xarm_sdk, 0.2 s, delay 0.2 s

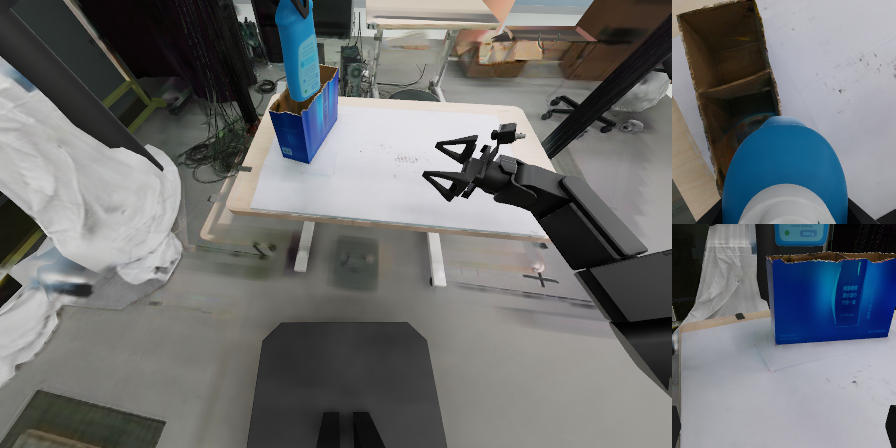R 572 -189 152, 48 88 -5, 88 -48 -1, 98. L 763 105 346, 32 -24 -91, -57 -82 2, 51. Base. Camera 219 26 485, 50 0 -87, 0 -100 -1
right.set_servo_cartesian([571.7, -189.1, 152.2, -172.6, -86.9, 54.0])
right.set_gripper_position(836)
left.set_servo_cartesian([763.4, 104.5, 346.3, 179.0, -23.8, -34.1])
left.set_gripper_position(434)
base.move(0.0, 0.0, 0.0)

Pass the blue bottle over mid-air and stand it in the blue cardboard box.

right.set_servo_cartesian([571.7, -189.9, 152.1, -173.3, -86.9, 54.6])
right.set_gripper_position(850)
left.set_servo_cartesian([781.6, 118.9, 343.0, 179.1, -23.4, -27.0])
left.set_gripper_position(79)
